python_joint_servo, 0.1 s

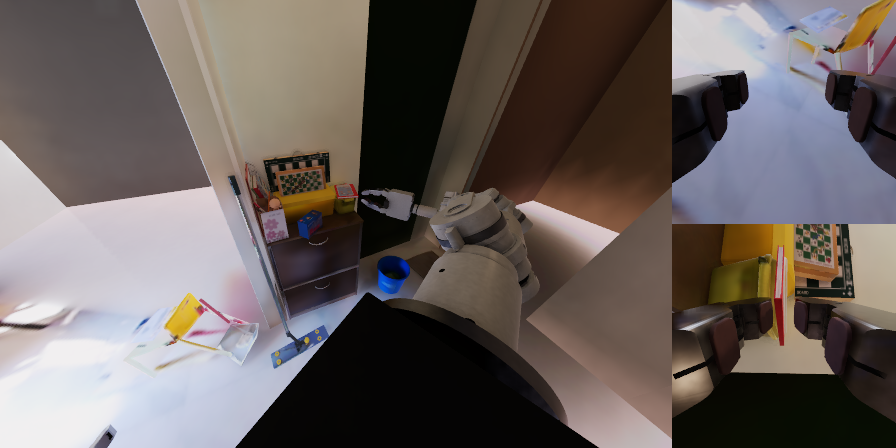R joints 137 -7 -15 34 -120 -74 -34, 587 -919 148, 99 13 -2, 2 -3 100, 35. L joints -80 -89 106 -99 19 44 -27, 668 429 -232, 74 0 -67, 2 -100 2, 102. Torso joints 217. Base. Head -50 36. Camera 33 -46 670, 54 -61 -58, -75 -66 -1
right.servo_j([2.391, -0.120, -0.267, 0.589, -2.093, -1.298, -0.593])
right.gripper.move(0.035)
left.servo_j([-1.391, -1.557, 1.854, -1.735, 0.330, 0.767, -0.467])
left.gripper.move(0.102)
torso.move(0.217)
base.move(0.000, 0.000, 0.000)
head.move(-0.871, 0.628)

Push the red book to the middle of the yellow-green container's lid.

right.servo_j([2.388, -0.115, -0.267, 0.597, -2.093, -1.298, -0.597])
right.gripper.move(0.034)
head.move(-0.868, 0.628)
